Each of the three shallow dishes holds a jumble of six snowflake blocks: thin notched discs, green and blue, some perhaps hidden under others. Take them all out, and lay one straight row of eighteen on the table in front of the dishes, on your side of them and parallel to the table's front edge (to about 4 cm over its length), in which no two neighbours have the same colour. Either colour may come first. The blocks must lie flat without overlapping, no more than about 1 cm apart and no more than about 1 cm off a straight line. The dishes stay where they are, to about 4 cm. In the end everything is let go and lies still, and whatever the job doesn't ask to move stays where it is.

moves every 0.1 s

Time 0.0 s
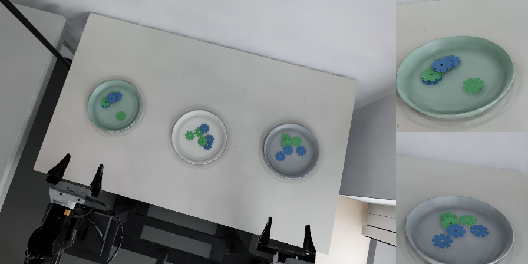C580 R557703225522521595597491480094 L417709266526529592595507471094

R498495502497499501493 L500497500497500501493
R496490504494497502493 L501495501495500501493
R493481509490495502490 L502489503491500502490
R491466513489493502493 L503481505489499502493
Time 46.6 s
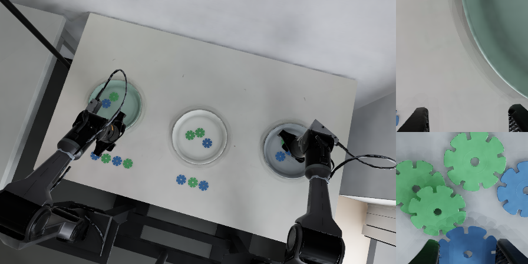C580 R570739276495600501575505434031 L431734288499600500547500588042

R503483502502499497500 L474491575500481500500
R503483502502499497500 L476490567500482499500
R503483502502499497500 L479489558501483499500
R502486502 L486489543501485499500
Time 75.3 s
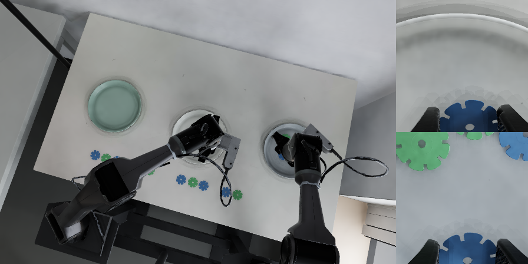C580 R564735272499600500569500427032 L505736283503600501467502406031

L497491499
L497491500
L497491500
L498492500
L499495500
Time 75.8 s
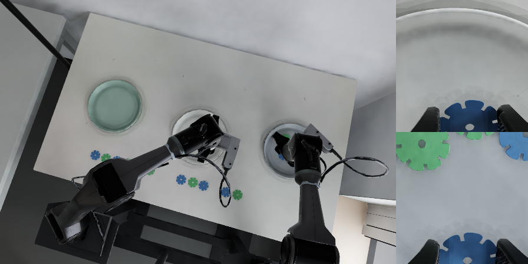C580 R564735272499600500569500427032 L505734283503600502467503406031

L499498500
hold
hold
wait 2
R497501496500494500500 L495500497
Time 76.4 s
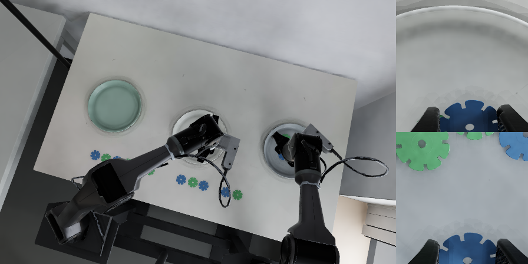C580 R564734272499600500569500428032 L504734282503600502467503406031

R493501492500487500500 L491501494
R487503484499478500500 L484502489
R482506478499472500500 L480502486500500499500
R477507472499466500500 L473504482
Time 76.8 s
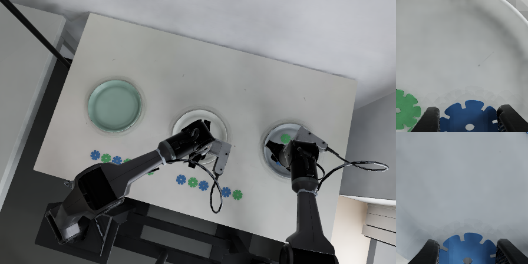C580 R560734267499600499585500447032 L496734277500600500467501406031

R473508468500463499500 L467505478500500499500
R470508464500460499500 L463507475
R468509462500458499500 L462508473499500500500
R468509462499457500500 L463508473
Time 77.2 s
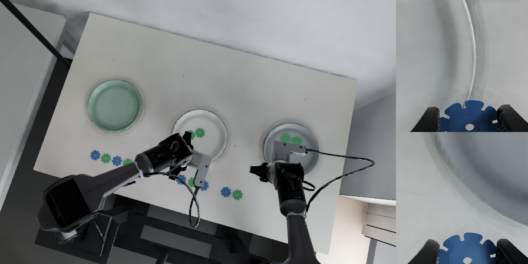C580 R552734256500600500599500483032 L484734270500600500466500406031

R468510462499456500500 L463509473
R471511465499457500500 L467511476499499500500
R474512468499458499500 L471513478
R479516474499462499500 L479518483
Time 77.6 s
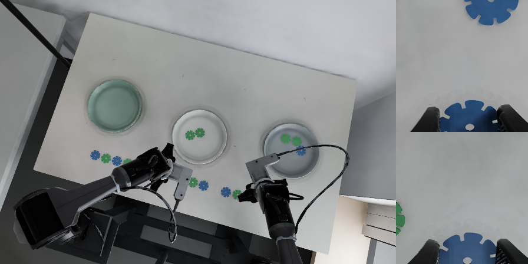C580 R541734244500600501592500538032 L470734261500600501465500406031

R483520478498464499500 L484523487
R488525483498469500500 L491528491498499501500
R491529487498473500500 L495530494
R494529491498483500500 L499527496
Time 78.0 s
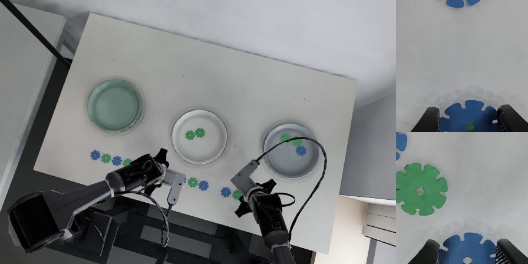C580 R538739239500600502574499568032 L466739258501600501466501406031

R497528493497490500500 L500526497
R498523494496496500500 L501520498498499502500
R499518494496499500500 L501517498498499502500
R499514493496501500500 L500514498498499502500
